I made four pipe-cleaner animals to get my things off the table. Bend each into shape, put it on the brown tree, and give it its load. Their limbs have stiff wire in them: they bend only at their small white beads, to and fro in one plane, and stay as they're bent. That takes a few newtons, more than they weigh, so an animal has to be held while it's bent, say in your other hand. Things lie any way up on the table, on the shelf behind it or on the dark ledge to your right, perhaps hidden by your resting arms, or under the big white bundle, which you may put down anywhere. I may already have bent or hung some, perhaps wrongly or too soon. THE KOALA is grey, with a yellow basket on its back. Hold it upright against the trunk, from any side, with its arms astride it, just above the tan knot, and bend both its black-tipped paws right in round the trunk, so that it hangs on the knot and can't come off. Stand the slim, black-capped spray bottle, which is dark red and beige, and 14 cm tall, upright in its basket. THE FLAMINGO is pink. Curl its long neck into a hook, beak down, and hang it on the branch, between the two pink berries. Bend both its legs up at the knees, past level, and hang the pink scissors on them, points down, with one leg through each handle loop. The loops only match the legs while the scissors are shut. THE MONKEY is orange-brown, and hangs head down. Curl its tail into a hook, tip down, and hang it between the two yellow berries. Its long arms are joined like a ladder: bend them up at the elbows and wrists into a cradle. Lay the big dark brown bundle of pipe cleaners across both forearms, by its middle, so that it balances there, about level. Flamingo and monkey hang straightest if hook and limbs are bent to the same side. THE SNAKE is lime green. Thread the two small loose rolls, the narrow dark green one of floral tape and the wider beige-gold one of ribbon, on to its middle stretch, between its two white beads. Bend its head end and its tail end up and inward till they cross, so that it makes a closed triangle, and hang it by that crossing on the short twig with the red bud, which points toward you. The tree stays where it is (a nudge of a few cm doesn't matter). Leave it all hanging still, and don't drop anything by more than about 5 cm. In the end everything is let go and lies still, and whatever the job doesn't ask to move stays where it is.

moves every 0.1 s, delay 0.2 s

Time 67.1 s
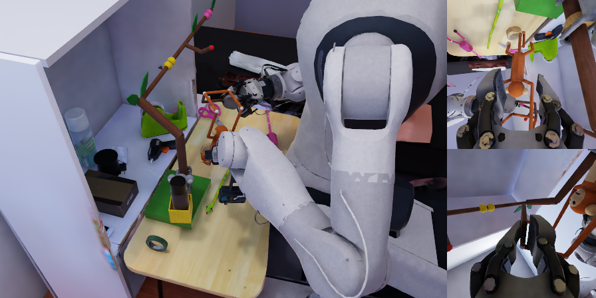C544 R499673482409496460535544417009e632653520 L496692443477573564403484484047e550645332

R504498507517496508493
R505499505517495508493
R504501504517495508493
R503502503517496508493e498496508
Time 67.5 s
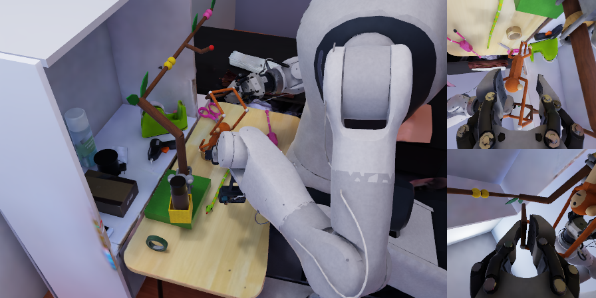C544 R501671485412496452533566433008e631649526 L496692443477573564403484484047e550645332

R503504502518496509493e498497505
R504504501517496509493
R503506501516497508493
R503506500514497508493
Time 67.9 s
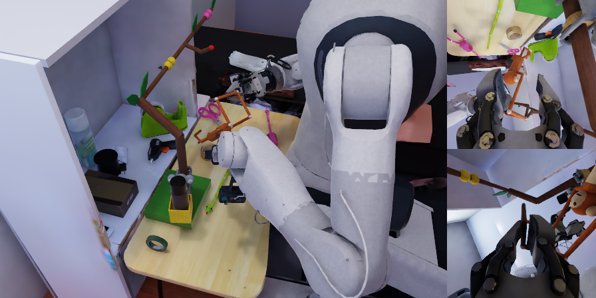C544 R503672485416498446528584454008e630648530 L496692443477573564403484484047e550645332

R502505499510498506493
R501505499509498505493
R501505498510498505493
R502505498510498506493
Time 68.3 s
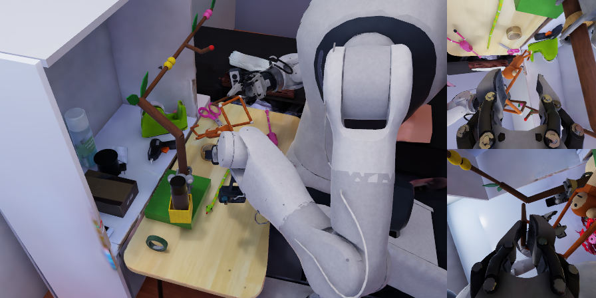C544 R504675485418500443520594471008e629647532 L496692443477573564403484484047e550645332

R501504499507499504493
R500502500503500502493
hold
hold
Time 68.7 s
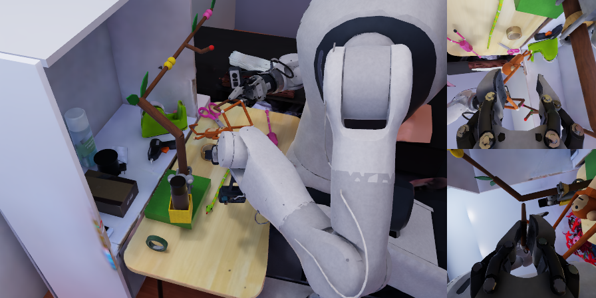C544 R505677484419501441515597482008e629647533 L496692443477573564403483484047e550645332

hold
hold
R501505498507499505494
R502510496513498509494
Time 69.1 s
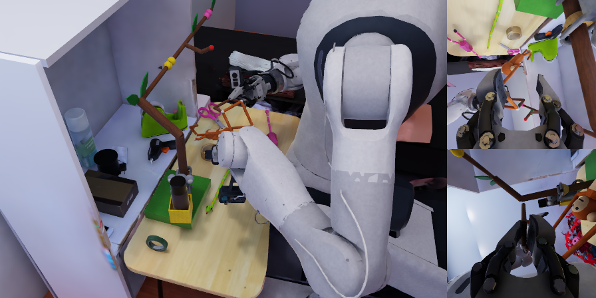C544 R505677484419501441514597482008e628647532 L496692443477573564403484484047e550645332

R503512495515498510494
R502512495515498511494
R502512494514498511494
R501513495514499512494
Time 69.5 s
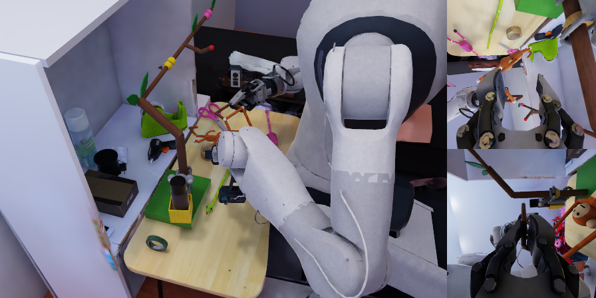C544 R506680483421502439501600501008e628648532 L496692443477573564403484484047e550645332

R501513494513499513494
R501513494513499513494
R500513494513499513494
R499513495512499513494
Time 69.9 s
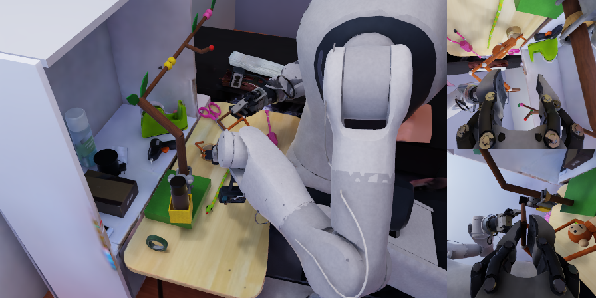C544 R506685480422500437482596522008e626651529 L496692443477573564403484484047e550645332

R499512495511499514494
R499512495511499514494
R498512495511499514494
R497511497511499515494
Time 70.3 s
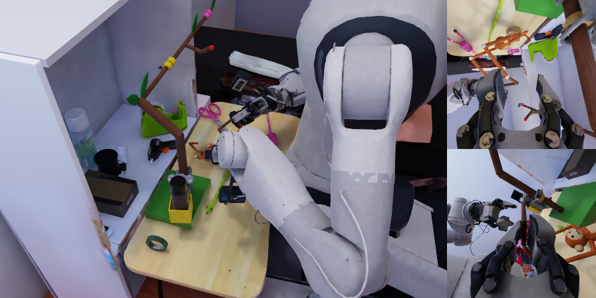C544 R507690477424496435463585538008e624656523 L496692443477573564403484484047e550645332

R496510497511499515494
R495509498510499515494
R495507499510498515494e481503512
R496508498510498515494e479500522
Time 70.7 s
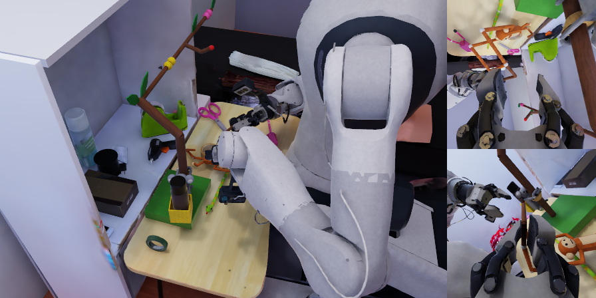C544 R507695474428491431444567550008e620661516 L496692443477573564403484484047e550645332

R497509496511496515494
R497509495511496515494
R494506498510497515494
R494505498509497515494e477499515
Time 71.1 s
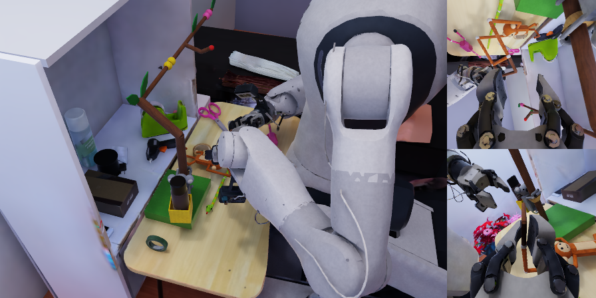C544 R506697473434486427429544556008e613662520 L496692443477573564403484484047e550645332

R495502499506499509494e483495520
R498504498508497508494
R497504498510496513494
R494502500511496515494
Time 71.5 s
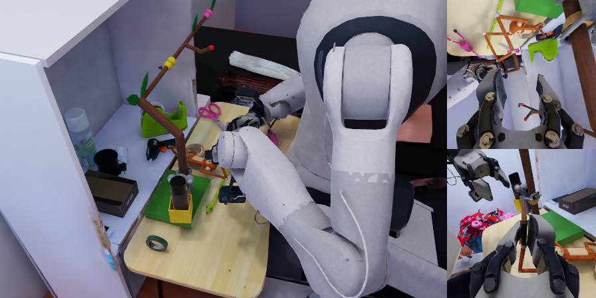C544 R504699472439484423421523557008e605662524 L496692443477573564403484484047e550645332

R492502501511497515494e478496513
R495501502506498509494e486496510
R498501501503499502494
hold
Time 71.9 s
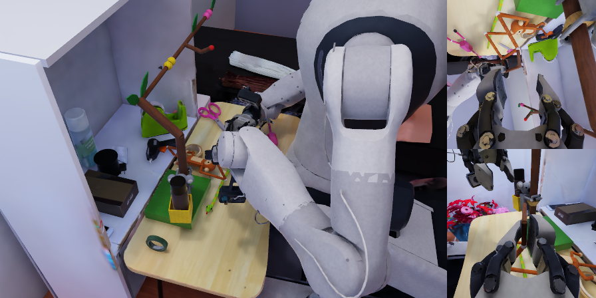C544 R502700471446483418416500555008e599662527 L496692443477573564403484484047e550645332

hold
hold
hold
hold
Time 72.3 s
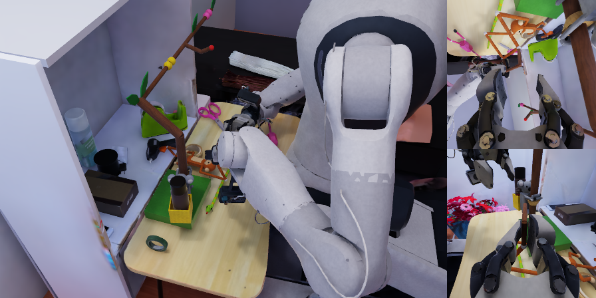C544 R502700471446484417416498555008e597661528 L496692443477573564403484484047e550644332

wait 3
L502496500496505506509
L505493500493511511509
L507489503493514513505
L506488503492513513500
L506487504493513513500
L505485505494514513500
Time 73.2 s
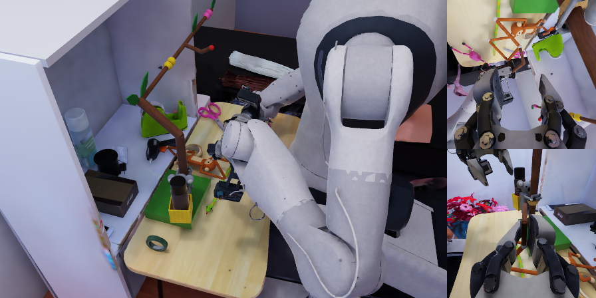C544 R502700471446484417416498555008e598661528 L498689443475576560405468500055e547643331

L505485505494514513500
L504483506494514513500
L503483506494515513500
L502482507495515514500
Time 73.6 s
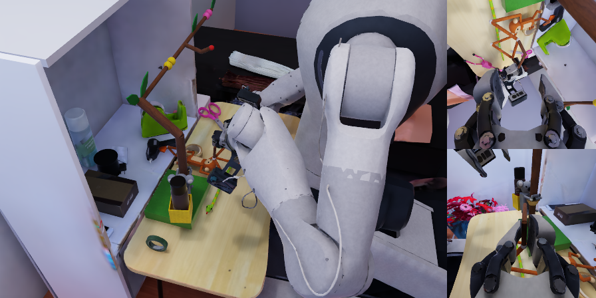C544 R502700471446484417416498555008e598661528 L500684445472577557415453522055e541642331

L501481507495514514500
L502481508496514513500
L500481509496515514500
L501481510496515513500e469486502
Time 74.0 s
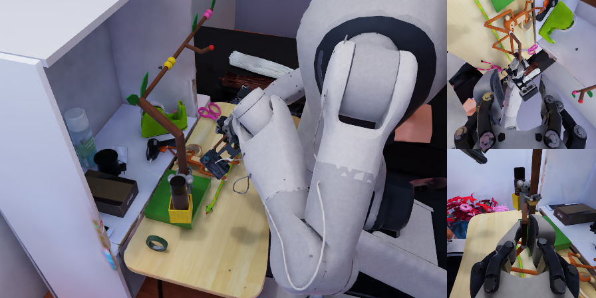C544 R502700471446484417416498555008e598661528 L502677447469576557432440542055e535641332

L500481511496515513500e465483503
L497481510496515515500
L497482512497516514500
L498483512497516513500
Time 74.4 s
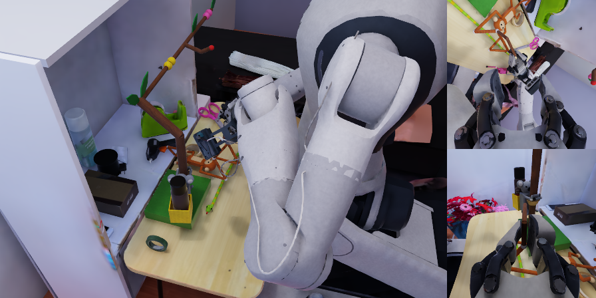C544 R502700471446484417416498555008e598661528 L502670451467573559455433558055e524636334

L496485512496515513500e468478507
L495486513496515513500e465474508
L492489514496516514500
L491493514496515513500
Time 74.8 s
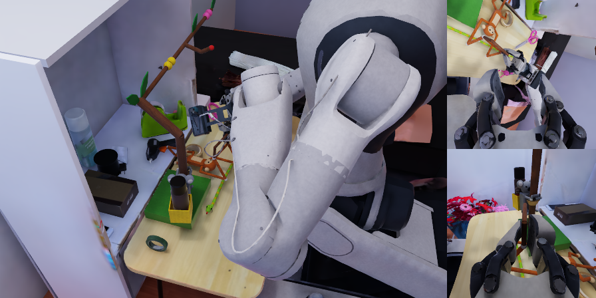C544 R502700471446484417416498555008e598661528 L501663456467570563481430569055e515631337

L490498515494515512500
L490501517494516512500e469469518
L488509519493516511500e467466522
L485516518491516510500
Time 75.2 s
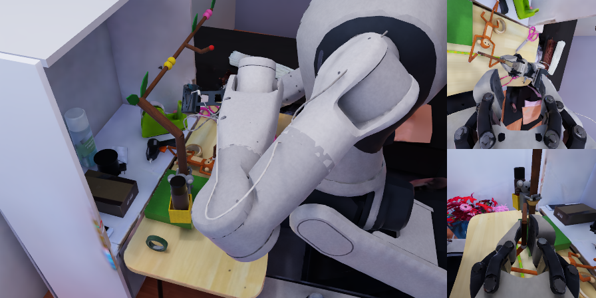C544 R502700471446484417416498555008e598661528 L499661461469568566510433574055e504622341

L485525517490513507500
L484530515490511506500
L487529513491509504500e482482530
L488530511491507503500e485484531
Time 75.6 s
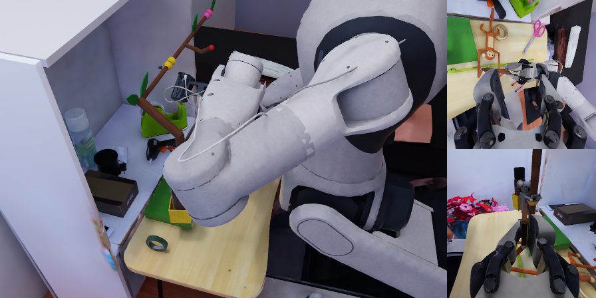C544 R502700471446484417416498555008e598661528 L494669468474573564533445576055e494612351

L488533510490506502500
L489536509490506501500
L491525507493504501500
L492525505493503501500
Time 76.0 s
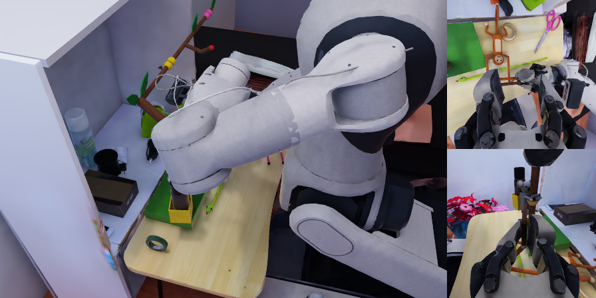C544 R502700471446484417416498555008e598661528 L490682473479580557542455579055e489608362

L492531507492504500500
L491536507490504500500
L492523504493502501500
L493523504494502500500
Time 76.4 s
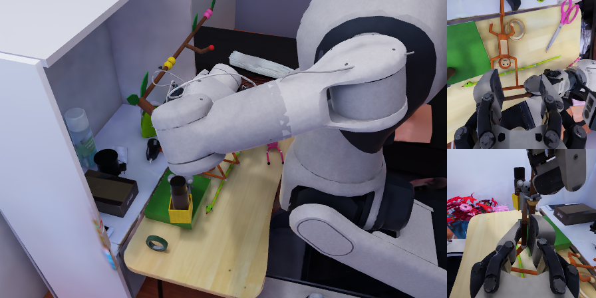C544 R502700471446484417416498555008e598661528 L487694475482585549547464581055e487608372

L493531505492502499500e501500530
L492535505491502499500e503502535
L493523503493502500500
L493519502494501500500
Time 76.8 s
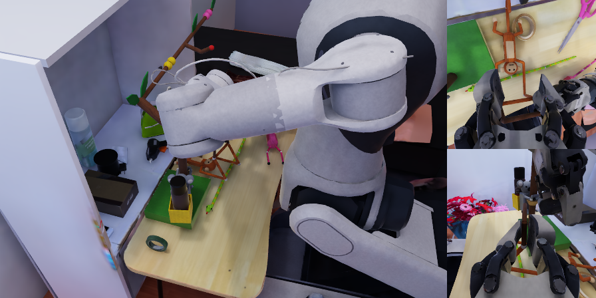C544 R502700471446484417416498555008e598661528 L485705477484590541549471583055e487609382

L495518503495501500500
L496518502495501500500
L497516501496501500500
L498512501497501500500
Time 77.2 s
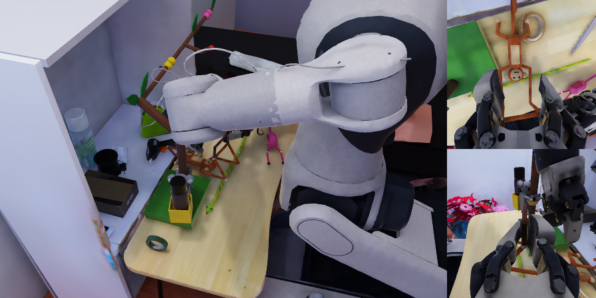C544 R502700471446484417416498555008e598661528 L483713478485593534550478584055e489611390

L499510501
L499509501498500499500
L499509500497500499500
L499508501
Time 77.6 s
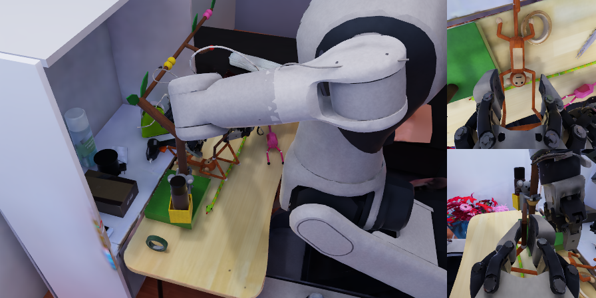C544 R502700471446484417416498555008e598661528 L482717479486594530550480584055e490613394

L499508501498501500500
L500506500
L500503500
hold
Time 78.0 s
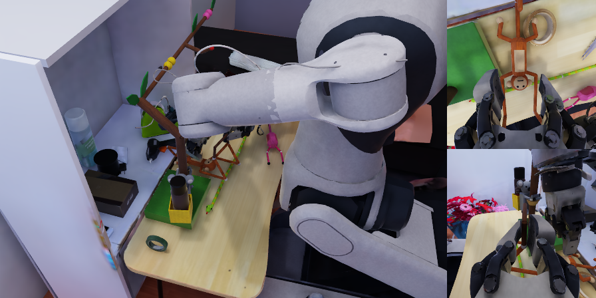C544 R502700471446484417416498555008e598661528 L482720479487595528551482584055e491614397

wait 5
L497513504499500501500
L495523506
L496522504
L495518502
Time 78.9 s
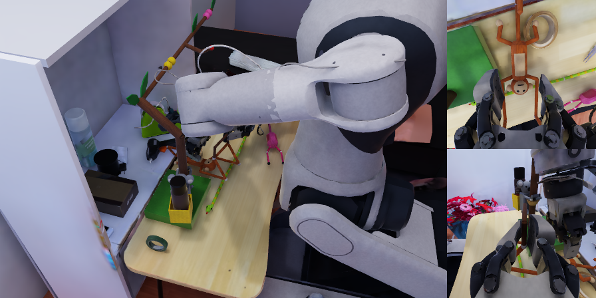C544 R502700471446484417416498555008e598661528 L481724480486595527551483584055e493616400

L496516503499500501500
L497515503
L498511503
L497509501
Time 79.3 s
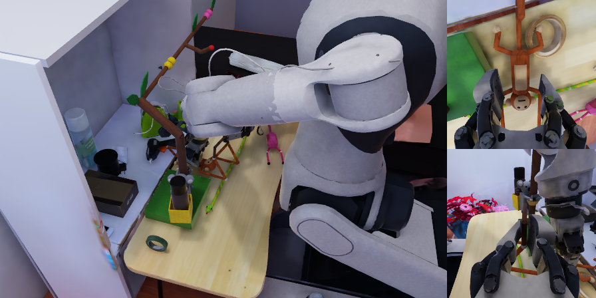C544 R502700471446484417416498555008e598661528 L480731482486595526552484584055e497620404

L498508501
L499508501
L499507502
L499507502
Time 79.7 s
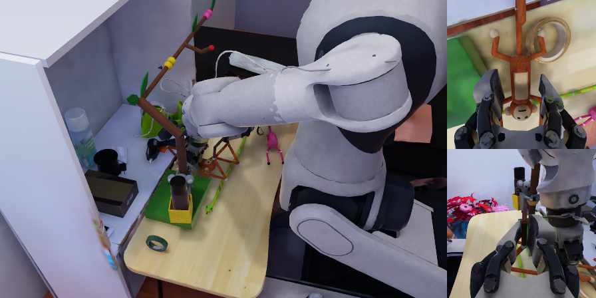C544 R502700471446484417416498555008e598661528 L479735482485595526551485584055e500623407

L499506501
L499504500499499500460
L499501500499499500460
L500500500500500500460e501504497
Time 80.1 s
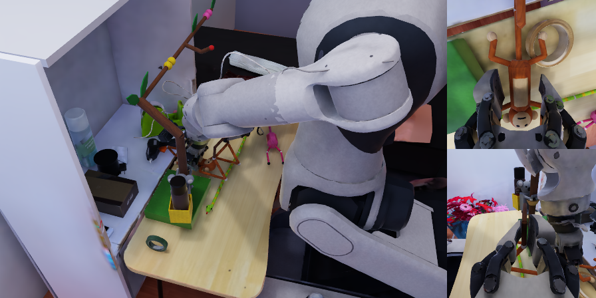C544 R502700471446484417416498555008e598661528 L479737483485595526551485584049e502625409

L500500500500500500467e500504496
L501500500501499499467
L500500500501499499467
hold
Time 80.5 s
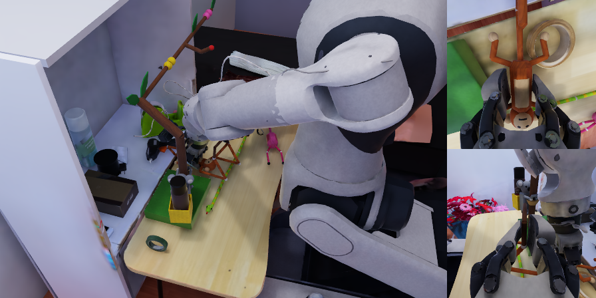C544 R502700471446484417416498555008e598661528 L478737483485596525551486584034e503626409

hold
hold
hold
hold
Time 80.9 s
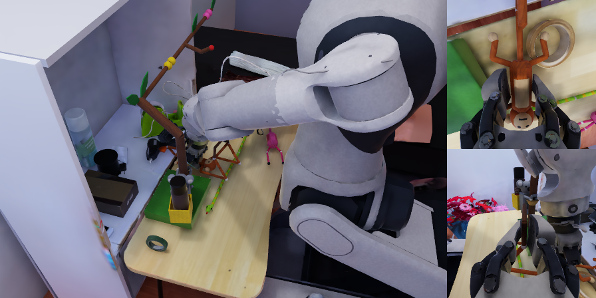C544 R502700471446484417416498555008e598661528 L479737483486596526551485585033e502626408

hold
R499498501495500494494 L500498500
R498496502491500487494 L500496500
R498495502489500485494 L500494500
R498495502489500485494e502495508 L499494501
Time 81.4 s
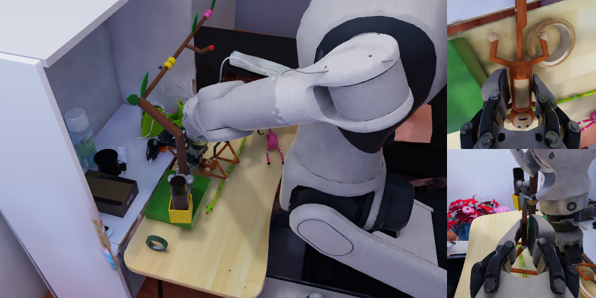C544 R501700472445484418416506555008e598661528 L479737483486596526551485585033e502626408

R497495501490500484494e500493511 L499494501
R499496500491498485494 L499494501
R499496500490498485494 L499494501
R499497500489499485494 L498494501
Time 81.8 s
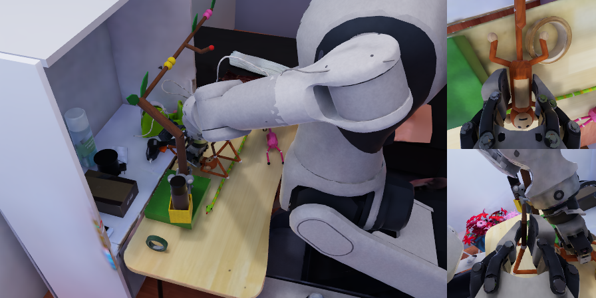C544 R500698473441485421422534552008e599660530 L479735483486596526551485585033e501625407

R500497500490499485494e496489517 L498494501
R501497500490499485494e493486521 L499494501
R501497499490498485494 L498494501
R500498498490498485494 L497494500
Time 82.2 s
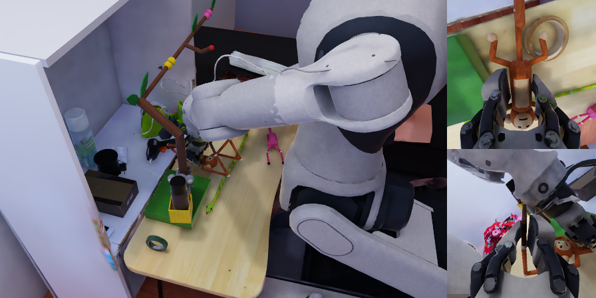C544 R498697474437486423432558545008e599658533 L480733483486596526551484585033e500624406

R500498498490498485494 L497494500
R501498498490499485494 L498494501
R502498498490499485494 L498494501
R502498498490498485494 L498494501
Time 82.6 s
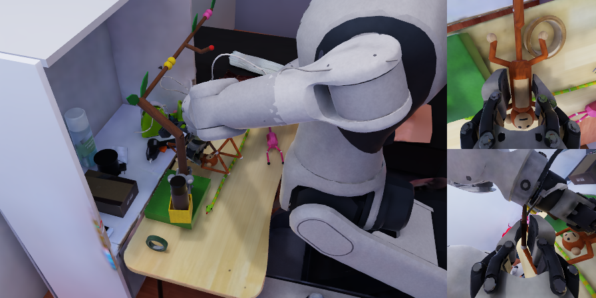C544 R497697475435489425448578534008e597654539 L480732482486596526551484585033e498623405

R501498498490498485494 L498494501
R501498497490498485494 L498494501
R502498497490499485494 L498494501
R502498497490499485494 L498494501
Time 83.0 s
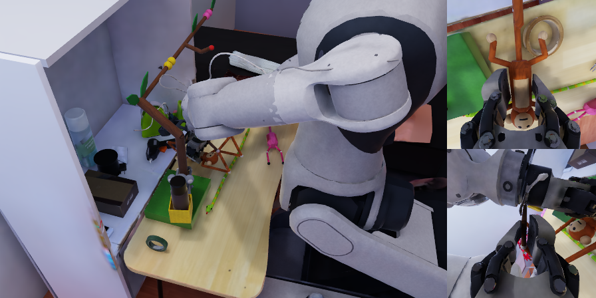C544 R497697475433493426468593520008e596650542 L480730482486596526551485585033e497621404

R503498497489498485494 L499494501
R503498497489498485494 L498494501
R503498497494499492494e505500499 L498496502
R503498496e505503497 L497497501
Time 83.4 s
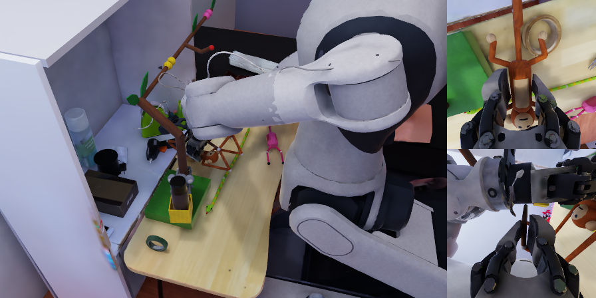C544 R497697475432498427491599505008e596648545 L480728482487596526551484585033e497620403

R502499496499499500519 L496498501
R502499497500499500518 L496498501
R501500498500499500515 L496498501
R501500499 L497499501
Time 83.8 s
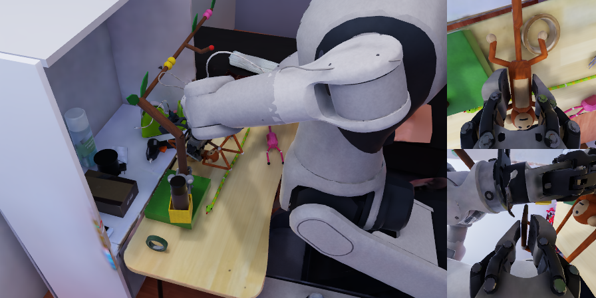C544 R498697475433498426495600502017e597648545 L480728482487596526551484585033e496620403

L498499501
hold
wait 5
R509501509
R517501518
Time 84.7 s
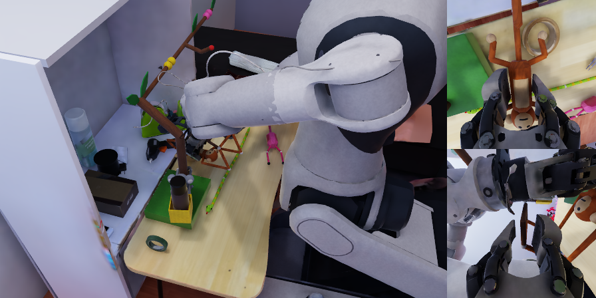C544 R498697475433498426495600502025e597648545 L480727483486596526551485585033e496620403

R521503525
R520502525
R513503522501501504500 L500492500504501506490
R507504519501501509500e507509492 L498483501509503512490
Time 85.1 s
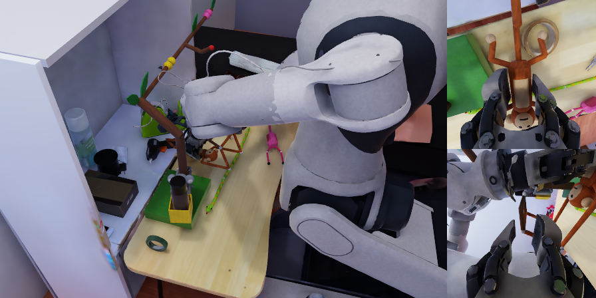C544 R505697481434498425495600502026e600645547 L479727483485595526551485585033e496620402

R504506518503501509500e507512489 L502478501512504514490
R503507520504503508500 L503478501512504514490
R503506521506503507500 L506481501512503513490
R504506521508503506500 L506483501511503512490
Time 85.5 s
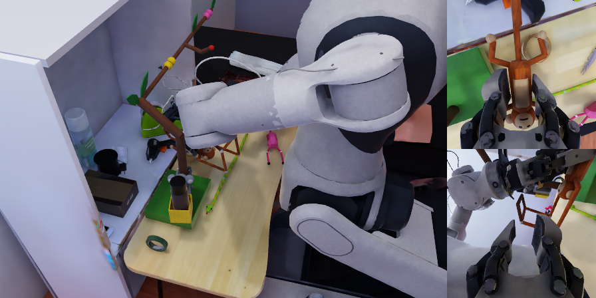C544 R509698488434492425484599505026e603646546 L477720483469587539557484581033e493619395

R504504523511504505500 L507484499511503512490
R503504525513505503500 L505484499512503513490
R504502525514505502500 L506486497511503513490
R504501525515505501500e520485506 L506487496511503513490
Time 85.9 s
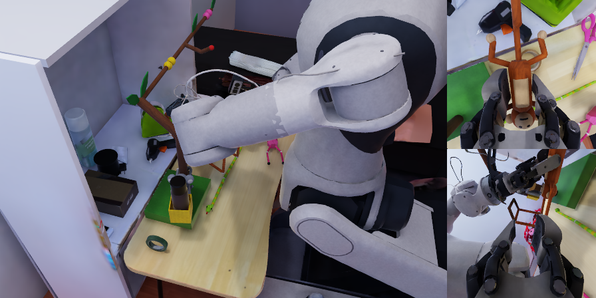C544 R511701495432497427476595519026e607645546 L476711485454570554563483575033e492621386

R504500525517505499500e520480508 L506488496511503513490
R503498526518506498500 L506489495510502512490
R504497523518505498500 L506490496509502511490
R504497520518504497500 L504490496509502511490
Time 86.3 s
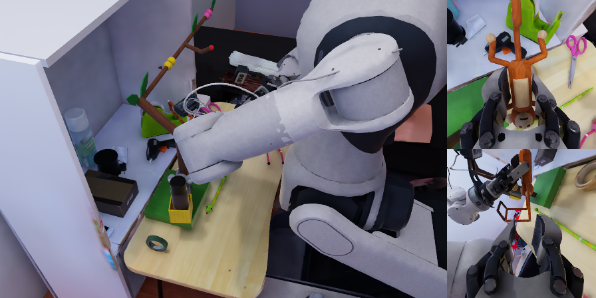C544 R513702505428515433479588542026e613637550 L476704484443549566570485570033e494626380

R504496520517503496500 L503491496509502510490
R503495519517503495500 L502492495508502510490
R503496519518504494500 L502492495508502510490
R503495517518503494500 L501492495508502510490
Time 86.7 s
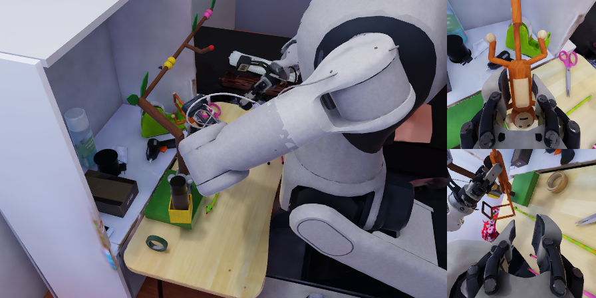C544 R514702514425536444487575565026e615623556 L477698484439529574574488566033e497630377

R503494517517502494500 L500491495507501509490
R502493518517503494500 L500491496507501509490
R502492518517503494500 L500490496507502509490e509511494
R502492516516503493500 L500490496507502509490e509511495
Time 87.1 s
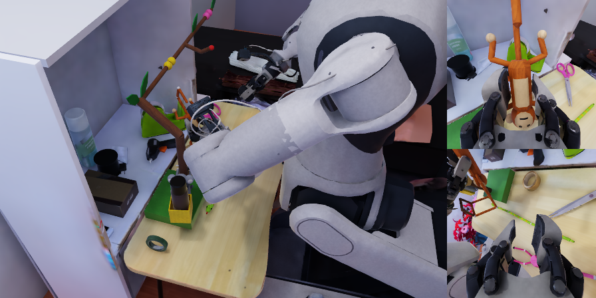C544 R515701523427555460497556583026e612606562 L477692483438510578577492563033e499633375

R501492517516503493500 L497489495508500509490
R500490518517502493500 L497488496508501509490
R499489517516502493500 L499488498507501508490
R498489514513502495500 L499489498506501507490
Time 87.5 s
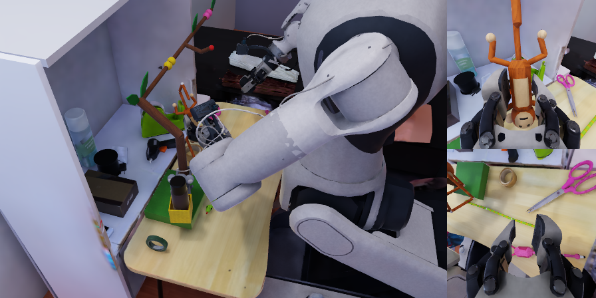C544 R517699531433571479506533594026e607593563 L476687482440492580580497560033e502636374

R497491511510502496500 L500491499505501506490
R498490514512502495500 L498489498506501507490
R497486518515502494500 L497484498508502509490
R496489511510501497500 L497491499505501505490
